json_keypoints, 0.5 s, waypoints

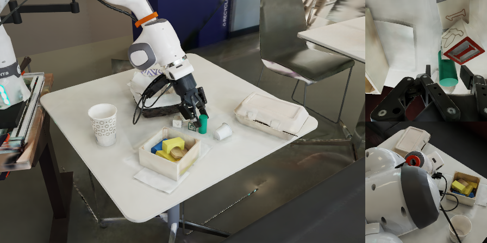R 655 -268 46, 38 -32 -87, 61 79 -2, 52. Camera 428 -1177 684, 15 81 -57, 99 -17 1
{"arm": {"points": [609.0, -229.8, 150.5, 632.7, -296.9, 47.3, 677.0, -239.8, 45.6]}}

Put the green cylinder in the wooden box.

{"arm": {"points": [612.8, -230.8, 151.3, 650.5, -278.9, 47.0, 668.2, -256.2, 46.9]}}
